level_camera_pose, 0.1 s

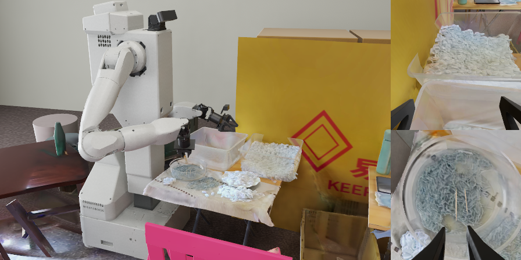R -49 783 1764, 4 90 44, 100 -1 -7, 22. L 221 721 2016, 88 37 -30, -33 1 -95, 89. Camera 902, 0 34 94, 100 0 0
R488696691504590544600499493022 L555680754588537470467501405089

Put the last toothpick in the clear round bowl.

R484694686503588546600500493023
